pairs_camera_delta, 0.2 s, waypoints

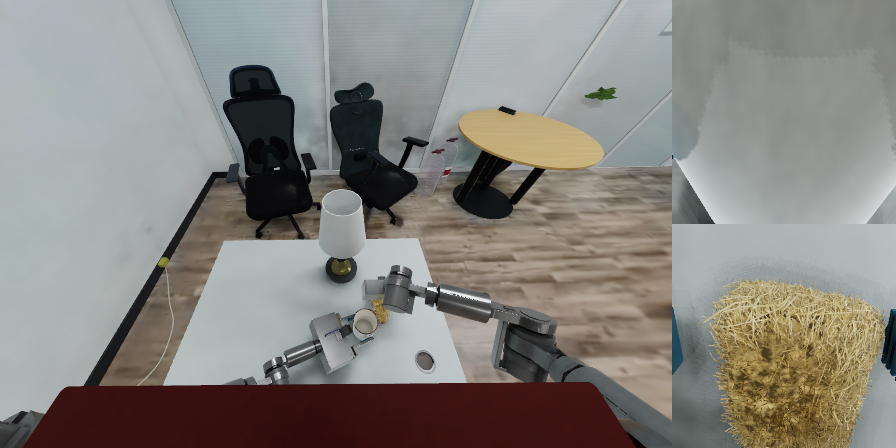R 157 269 780, 0 50 86, 100 -1 1, 74. L 89 348 720, 85 -8 52, 43 67 -61, 74. Base. Camera 798, -1 -67 -75

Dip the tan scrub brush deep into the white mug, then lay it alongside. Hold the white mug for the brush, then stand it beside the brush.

R: position x=+3 y=-31 z=-35 rotation rx=+0.1 ry=+0.6 rz=+0.2 grip=+1 | L: position x=-39 y=+8 z=-17 rotation rx=-0.2 ry=-0.4 rz=+0.5 | base forward=+0 left=+0 turn_left=+0.0
